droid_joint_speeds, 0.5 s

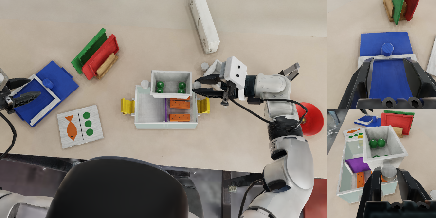R joints -55 -45 45 43 47 -10 75, 330 -68 90, 2 92 -39, 100 -3 -2, 20. L joints -12 67 5 41 -31 0 -72, 272 345 53, 64 -50 -59, -61 -79 0, 41. Camera 76 -27 682, 30 5 -95, 17 -99 0

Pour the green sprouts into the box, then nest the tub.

[-0.03, 0.03, 0.00, 0.08, -0.01, -0.03, 0.03, 1.00, 0.00, 0.00, 0.00, 0.00, 0.00, 0.00, 0.00, 0.48]
